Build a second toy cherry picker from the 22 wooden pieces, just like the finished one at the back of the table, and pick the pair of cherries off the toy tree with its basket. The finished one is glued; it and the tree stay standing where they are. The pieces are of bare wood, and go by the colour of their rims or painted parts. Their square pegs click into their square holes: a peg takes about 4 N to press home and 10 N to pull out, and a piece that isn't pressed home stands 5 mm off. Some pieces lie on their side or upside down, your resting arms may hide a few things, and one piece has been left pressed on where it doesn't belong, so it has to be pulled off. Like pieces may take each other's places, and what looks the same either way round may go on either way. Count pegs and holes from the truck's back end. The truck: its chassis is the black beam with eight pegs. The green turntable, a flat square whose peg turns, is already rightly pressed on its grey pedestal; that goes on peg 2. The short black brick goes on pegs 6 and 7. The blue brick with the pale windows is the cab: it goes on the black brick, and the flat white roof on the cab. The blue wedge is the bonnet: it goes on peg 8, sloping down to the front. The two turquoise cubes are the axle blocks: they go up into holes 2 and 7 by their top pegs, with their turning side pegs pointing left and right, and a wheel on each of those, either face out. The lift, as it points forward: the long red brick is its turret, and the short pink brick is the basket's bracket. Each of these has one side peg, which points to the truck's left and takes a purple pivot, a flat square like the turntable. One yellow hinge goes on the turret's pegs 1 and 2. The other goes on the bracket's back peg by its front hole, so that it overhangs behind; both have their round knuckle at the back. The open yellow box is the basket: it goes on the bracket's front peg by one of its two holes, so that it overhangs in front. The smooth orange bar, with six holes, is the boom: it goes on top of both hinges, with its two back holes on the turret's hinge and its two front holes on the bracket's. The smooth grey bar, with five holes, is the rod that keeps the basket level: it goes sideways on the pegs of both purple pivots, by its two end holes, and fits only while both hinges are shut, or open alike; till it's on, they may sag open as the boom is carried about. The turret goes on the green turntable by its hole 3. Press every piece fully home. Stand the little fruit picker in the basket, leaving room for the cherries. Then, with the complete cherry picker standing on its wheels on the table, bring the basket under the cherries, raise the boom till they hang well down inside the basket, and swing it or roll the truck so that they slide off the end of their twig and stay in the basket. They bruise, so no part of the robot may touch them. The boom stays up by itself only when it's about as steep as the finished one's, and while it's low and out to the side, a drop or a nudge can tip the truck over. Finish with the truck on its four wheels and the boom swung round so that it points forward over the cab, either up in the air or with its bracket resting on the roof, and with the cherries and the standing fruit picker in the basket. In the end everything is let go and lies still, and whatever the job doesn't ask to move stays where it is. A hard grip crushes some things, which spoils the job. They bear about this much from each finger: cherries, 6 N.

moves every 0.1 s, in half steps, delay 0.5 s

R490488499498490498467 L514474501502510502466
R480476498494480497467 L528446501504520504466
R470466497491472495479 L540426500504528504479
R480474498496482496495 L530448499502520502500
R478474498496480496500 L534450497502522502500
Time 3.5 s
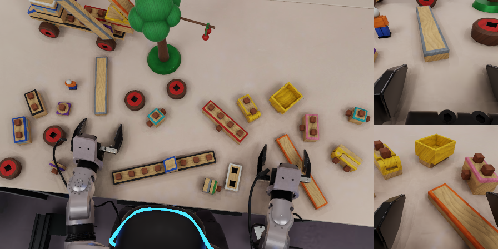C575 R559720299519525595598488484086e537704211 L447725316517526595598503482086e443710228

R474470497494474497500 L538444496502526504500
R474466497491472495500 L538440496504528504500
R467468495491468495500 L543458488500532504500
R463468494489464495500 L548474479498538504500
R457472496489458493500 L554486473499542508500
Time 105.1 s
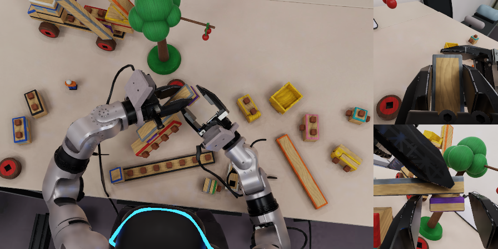C575 R499686319432479570570453554048e545703244 L500681319588523542547477415031e435689271

R544512457
R553514465486508501505
R556512480474516501505
R559514490464520500500
R562518494462524500500
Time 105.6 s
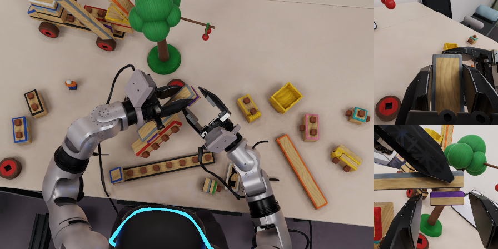C575 R501688318432480571570452554048e547703241 L500681319588523542546477415031e435689271

R564522494460524500500
R564524494460524500500
R566526493460524500500
R565526491460526500500
R565526491458526498500
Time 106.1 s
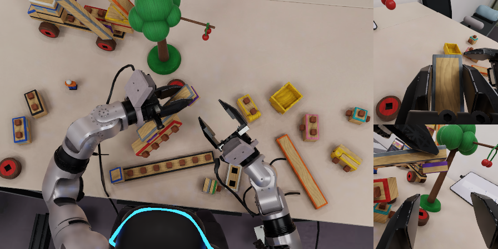C575 R513691312439494579574461554052e553700232 L500681319588523542546477414031e435689271

R565528489458526498500
R567530489458526498500
R569526489460526498500
R569526489460524498500
R569526487458526498500
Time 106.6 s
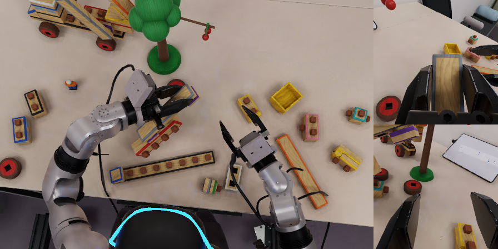C575 R525695311453518586583476551052e558695229 L500681319588523542546477414031e435689271

R571528487458528498500
R571528485455526496500
R573528485455526496500
R575528484456528498500
R573528483458528498500
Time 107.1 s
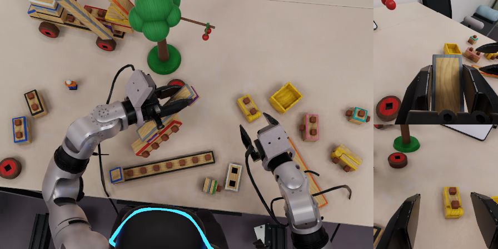C575 R538700310467544584590488542052e562690232 L500681319588523542547477415031e435689271

R572528481458528498500
R570528479456526498500e516446522
R570530479454526499500e516440522
R568532479456526498500
R564538479456528500500
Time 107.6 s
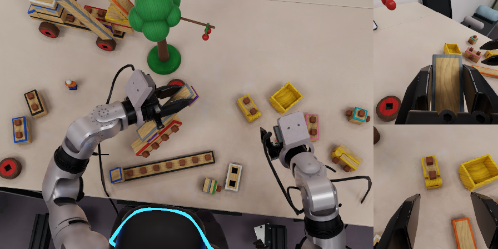C575 R550704308481567572596497529052e565684240 L500681319588523542547477415031e435689271

R570540475456528498500
R572538475457528496500e495448533
R560532476467522495500
R546534481476518496500
R535534484482512498500
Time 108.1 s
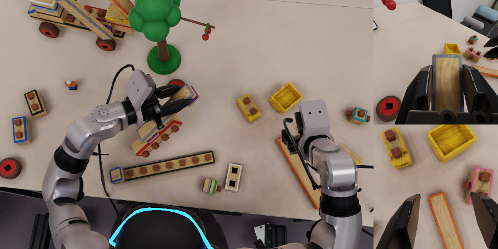C575 R562709306491585551599502514052e567674247 L500680319588523542547477415031e435689271

R535526492487512495500
R531522493489510495500
R527518493492510497500
R527514493492510497500
R526512495492510497500
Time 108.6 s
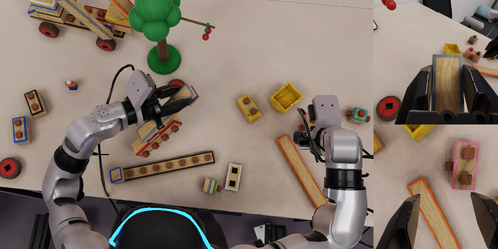C575 R570715304496594533600503502052e565667253 L500680319588523542547477415031e435689271

R526512495491508495500
R525512493493508495500
R523506492496506496500
R518500494500506496500e502488500
R516496496500506496500
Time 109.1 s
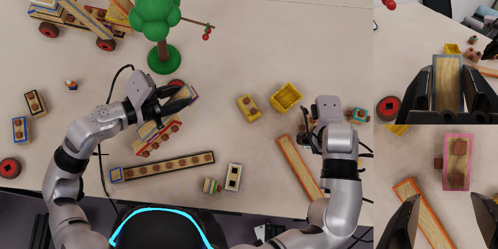C575 R573719304497596527600503499052e564667256 L500680319588523542547477415031e435689271

R510498495
R510500495
R510498495
R510498495
R506498497
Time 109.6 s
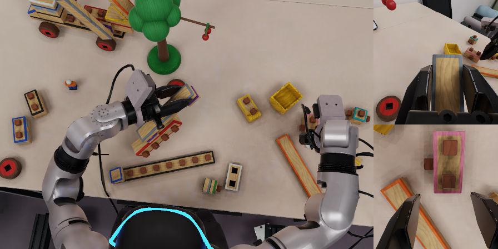C575 R575720304500597525600500498052e563666258 L500680319588523542547477415031e435689271

hold
hold
hold
hold
R500510504
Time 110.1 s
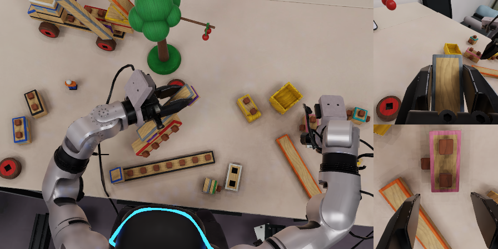C575 R576720304501597524600500496052e563665258 L500681319588523542547477415031e435689271

R501518506
R501524508502500498500
R501524506
R501520508
R501514508
R501516506
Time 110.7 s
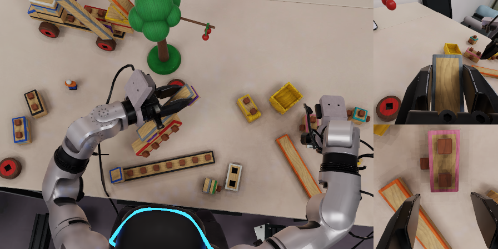C575 R576721304500597525600501495052e562666258 L500681319588523542547477415031e435689271

R502516504
R502516502
R504512500
R504510500
R504508500498500498460
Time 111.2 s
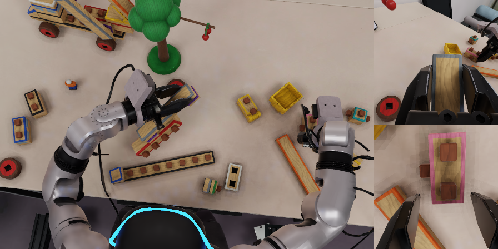C575 R576725306500597526600501494052e561668260 L500681319588523542547477415031e435689271

R504506498498500498460
R502502500500498498460
R502500500500498498469
R502500500500498498469
R502500500500498498469
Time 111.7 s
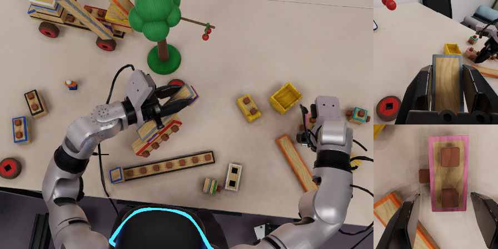C575 R576727306500597526600501494040e561669260 L500680319588523542547477415031e435689271

hold
hold
hold
hold
R474466505509498507490 L496466502505494487490
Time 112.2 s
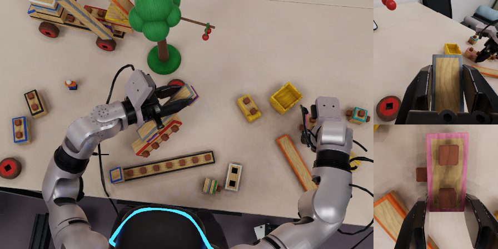C575 R576728306501597525600501494031e561669260 L500680319588523542547477415031e435689271

R451432509516494515490 L492432503512490475490
R421428518524490524490 L490426499515488466490
R404446526529486527490 L488444497513488469490
R414462523527488525490 L488464497510490475490
R414456527529490525490 L485474495512490477490
R414454527531490525490 L481484494512490475490
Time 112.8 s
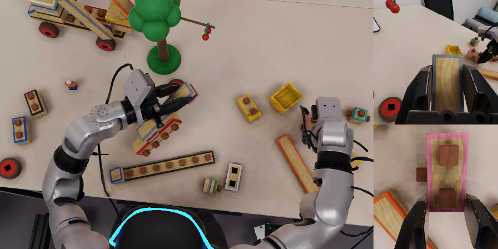C575 R575723305501596528600501495031e562669258 L499676320587517546548477416031e435690270

R418458524528490523490e510506479 L481490496512490477490
R416454527531490525490e508504479 L479488492514488478490
R414456525531490525490 L475490490516486478490
R417464518527490525490 L477494488514488478490
R418456522529490525490 L475492486516488478490
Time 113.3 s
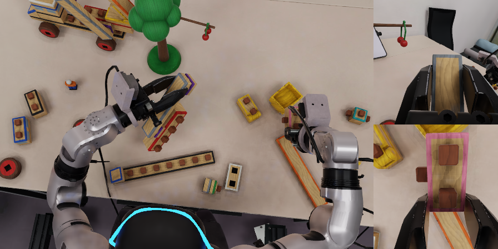C575 R559716308484589543599516503031e566670251 L496668320584495554551474418031e436695266

R418452522531490527490 L470494483516486478490
R424456520527490525490e488542501 L472496483514488480490
R424454520528490523490e482548504 L470496481514486482490
R423454518528490523490 L468498479516486480490
R439458514526494517490 L470502479514486482490
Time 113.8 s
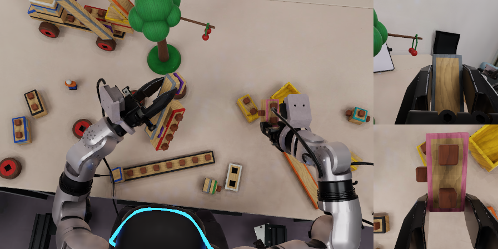C575 R544710312469577556595528514031e566674248 L490667319576477561555472421031e438702258

R435458517528494519490 L478508486516486482490
R429458517528492521490 L487518491517486484490
R433462517526492521490 L494526497513488485490
R433460515526492521490e465544514 L504520496507494493490
R429462513528490521490e459546514 L509508493
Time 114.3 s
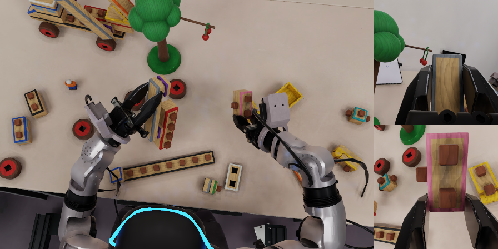C575 R527703315452559565587540528031e563682248 L482668316563461567560470426031e441708249

R435464513526492519490 L511504491
R441462514526494517490 L511504491
R435464513524492520490 L511504491
R433464511524490520490 L511504491
R456472506517494512490 L511502493
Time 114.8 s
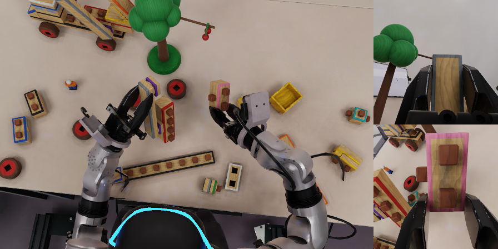C575 R511696318440538571578547541031e558689250 L478671316552450569565471430031e446710244

R462476504515494511490 L508500495
R464476504515494511490 L504500498
R460476504515494513490
R468478503513496511490
R474482503509496509490
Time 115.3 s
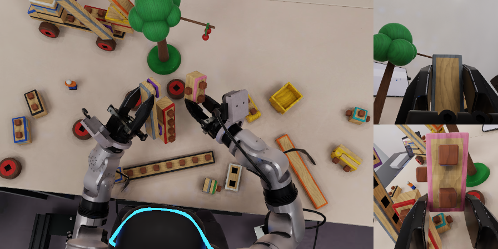C575 R500691321434519573571549551031e550696252 L479671316553450569564471429031e446711244

R476482502509496507490
R476484502507496507490
R476484500507496507490
R478482500507496507490
R482484500507496507490
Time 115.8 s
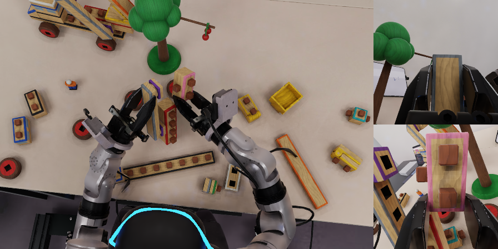C575 R494688322432510572567548557031e547698253 L480671315553450568564471429031e446711243

R488486499505496506490
R492488497504496504490
R492490497
R492490497
R494490497
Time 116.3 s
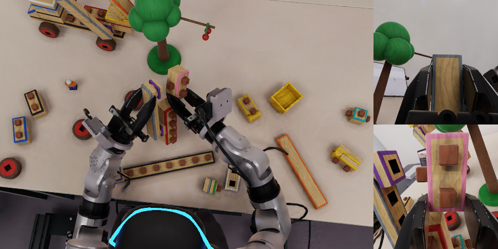C575 R491687323430505572565548559031e545698254 L480671315553450568564471429031e446711243

R496492496
R496492498
R496494498
R498496498
hold
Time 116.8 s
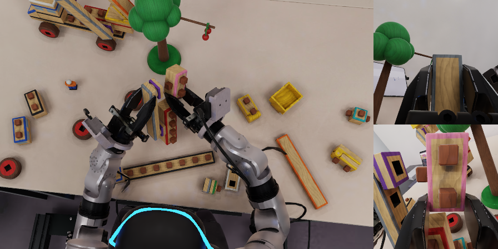C575 R490686323430504571564548560031e545698254 L480671315553450568564471429031e446711243

hold
hold
hold
L502506502498500500490
L506510501496498498490
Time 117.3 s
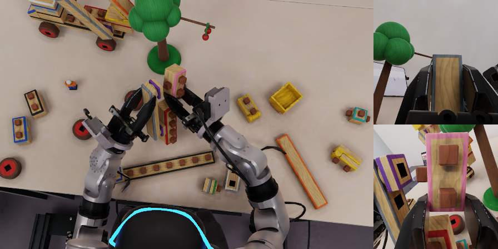C575 R490685322429503571563547561031e544698255 L480671315553450568564471429031e446711243

L508514501496496498490
L508514501
L509512505
L511512509
L511510509
L509504505
L504500502
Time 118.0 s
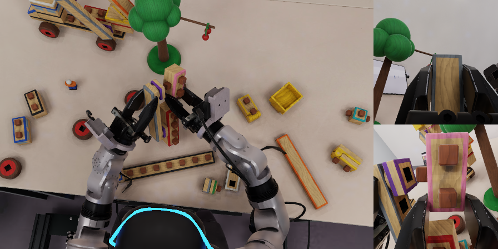C575 R490685322429503571563547561031e544698255 L481673315552451570564469430031e447711243

hold
hold
L504498500
L504498500
L506498497
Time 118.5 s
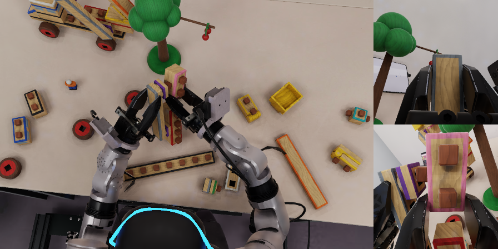C575 R490685322430503571563548561031e544698255 L482675317551451570565469431031e449711243

L508498495
L509496493498496502490
L511496491498494502490
L510494495499484506490
L506494499499476510490
L504492504499480508490
L501490506499488506490
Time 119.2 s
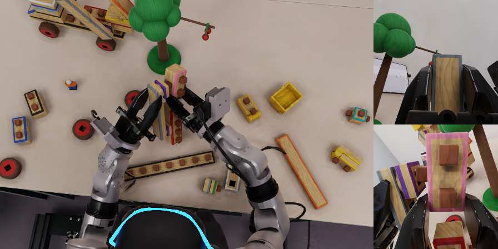C575 R490685322430503571564548561031e544698254 L483674316551451571566469431031e449711243

L499492508
L498494504
R498504498 L498494502
R496504498 L498494504493500507490
R496504498 L499494506483504514490
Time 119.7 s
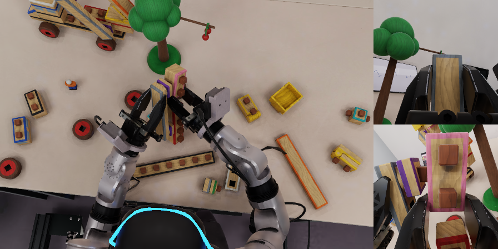C575 R490685323430502571564548561031e544698254 L484673316545455577575473440031e450712242

R496502496 L499494508478506518490
R496500496 L499496508476508517490
R496500498 L496500504483504510490
R496500498 L496506500490502503490
L496504498
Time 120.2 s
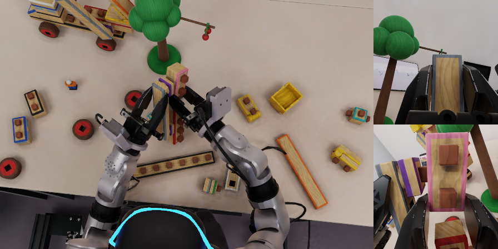C575 R491685323431503572564547560031e545698255 L485672317549461578576474440031e449711244

L496502500
R500496500
R500496500
R500496500
hold
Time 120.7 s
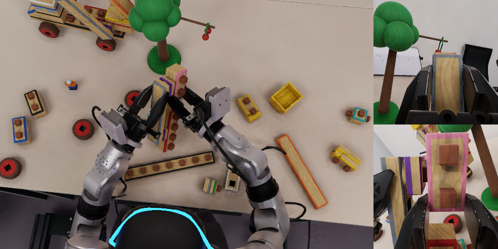C575 R490686323430504571564547561031e545698255 L485673318554474580576474440031e445709248

hold
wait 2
R498496498 L498504502
R494494497500498502490 L500506502
R491492495 L502510504
R491492493502496504490 L504512504496500500490
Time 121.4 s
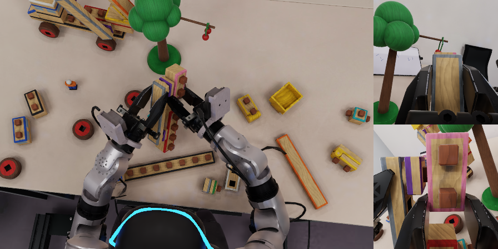C575 R490686323430503571564547561031e544698255 L485673318554473580576473440031e445710247

R489490491502494504490 L507514505
R487488491504494504490 L509516505
R487488491502494504490 L509516505494500503490
R485486489504492504490 L509518505494500503490
R485484487504490504490 L509520505492500505490
R482482486504490504490 L509522507492500505490
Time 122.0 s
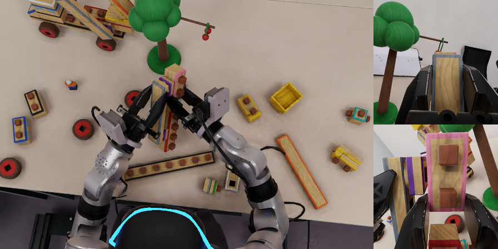C575 R489685322429503571563548561031e544699255 L485673318554472580575472440031e445710247

R480482486504490504490 L507520507492500505490
R480482486505490506490 L507520505492500505490
R480480484505490506490 L507518505492500505490
R480480484505488506490 L507518505494500505490
R480480484505488506490 L505518506494500505490
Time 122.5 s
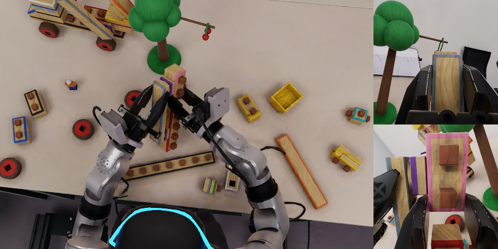C575 R490685322430503571564547561031e544698255 L486673318553472580575471440031e446710247

R480482484505488506490 L505518506494500505490
R478480484505488506490 L505518506492500505490
R478480484505488506490 L505518506492500505490
R491492495502494504490 L500508500496500502490
R504506504500500500490 L496498496500500500490
R504504504 L498498496
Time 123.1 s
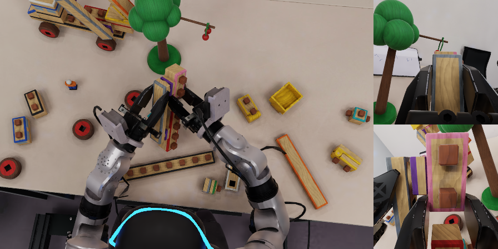C575 R490686323430504571564547560031e544698255 L486673318553472580575471440031e446710247

R502502504
R502500502500502500514
R502500502500502500510
R502500502500502500509
L504502498
L504502498
L504500500
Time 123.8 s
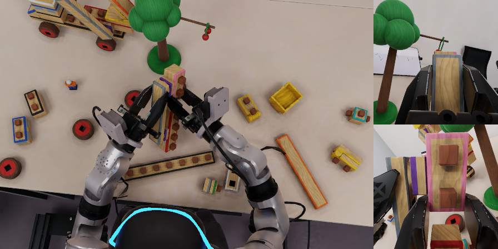C575 R489686322429503570563548561032e544698255 L485673318553473580575471440031e446710247

R510500495
R517500486
R533498471
R544496457
R543496464 L498496500
R534494475 L498496500
R523494488513502491512 L498496500
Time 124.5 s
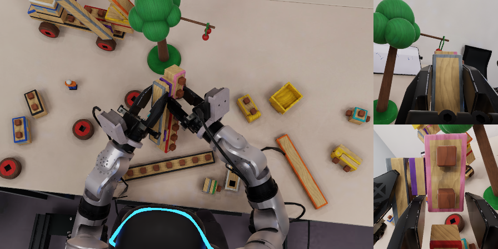C575 R490686322430503571563547561040e545699253 L486674318554474580575471440031e446710247

R520498496526504481512
R519496504538506474507
R517500504539506472500
R517498504541506472500
R517498504542508474500
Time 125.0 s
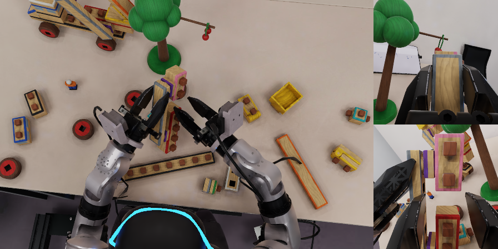C575 R496685314428501569561547563045e550699247 L486674318554473580575471440031e446710247

R517498504542508474500
R517500504541508472500
R519502506541508472500
R517500506539508472500
R517500506539508472500
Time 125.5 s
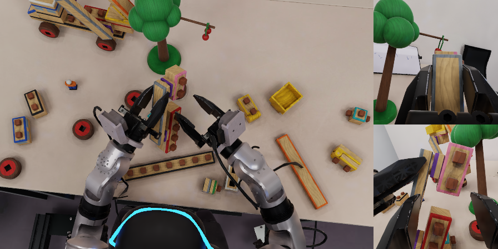C575 R498682313428492569567516572052e552699244 L486674318554473580575471440031e446710247

R517502504539506472500
R519502504541506472500
R519502504539508472500
R518502502539508472500
R516500502540506474500
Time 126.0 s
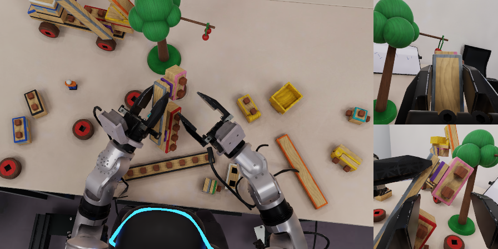C575 R499680313427484567569481570052e553699242 L486674318554473580575471440031e446710247

R514498499542504474500
R510496497542502474500
R505492489542496476500
R503492486542492476500
R500490480542490478500
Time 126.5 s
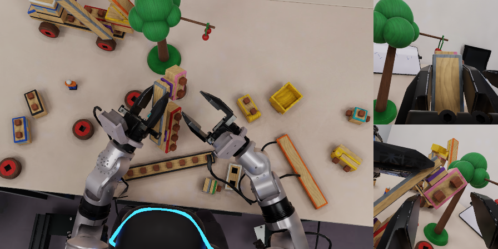C575 R501679313425477562563449558052e553698242 L486674318554473580575471440031e446710247

R498490478542488478500
R498488476540488480500
R498488476540488480500
R498488476538488480500
R498488478540488480500
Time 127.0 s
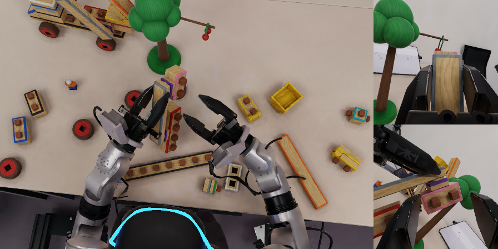C575 R500677309417473549550424541052e553697245 L486674318554473580575471440031e446710247

R498488478540488480500
R498488478540488480500
R498488478538488482500
R500488478538488482500
R500486478538488482500 L501502492509504513490
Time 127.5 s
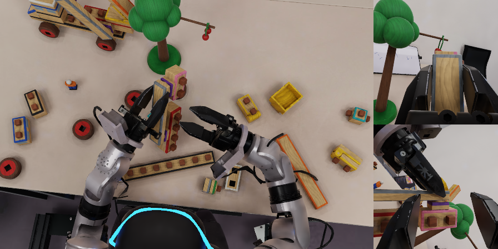C575 R497675303408475529532407520052e553695249 L486674318554473580575471440031e446710247

R498486478538486482500 L503504486517510526490
R498486478538486482500 L502506482520512536490
R498486478538486482500 L504508479520514538490
R498490480536488482500 L502508480520512538490
R500492482536488482500 L502506480522512538490
